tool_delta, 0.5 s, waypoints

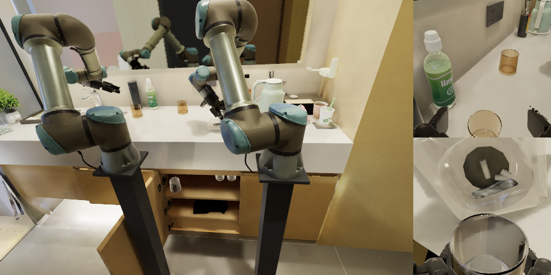R 88 503 1101, 58 74 -33, 50 -1 87, 73. L -604 363 1323, 80 50 34, 39 0 -92, 88. Camera 574, -3 50 87, 100 6 0

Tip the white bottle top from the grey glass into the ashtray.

R502500494500482499460 L500500500500500500499
